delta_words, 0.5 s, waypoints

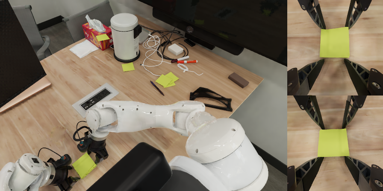R -216 796 309, -28 92 -27, -68 0 73, 57. L -293 799 236, 28 92 27, 69 1 -72, 56. Camera 815, 0 77 64, 100 0 0

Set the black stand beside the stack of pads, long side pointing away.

R right 2 up 1 away 1 close 4 L left 1 up 2 near 2 tipaway 0 close 1
